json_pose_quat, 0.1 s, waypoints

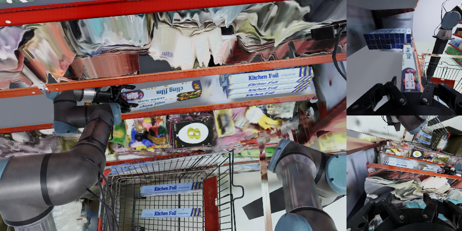R 321 -391 543, 53 -1 -85, 14 99 7, 87. L 591 62 54, -23 -80 -56, -96 28 0, 72. Camera 58 162 1226, 32 -16 -94, -45 -89 0
{"right": {"position": [0.321, -0.391, 0.543], "rotation": [0.277, 0.075, 0.958, 0.014], "gripper": 0.087}, "left": {"position": [0.591, 0.062, 0.054], "rotation": [0.377, 0.530, -0.706, 0.282], "gripper": 0.072}}

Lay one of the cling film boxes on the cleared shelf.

{"right": {"position": [0.321, -0.391, 0.542], "rotation": [0.278, 0.075, 0.958, 0.014]}, "left": {"position": [0.592, 0.062, 0.053], "rotation": [0.372, 0.531, -0.708, 0.279], "gripper": 0.032}}
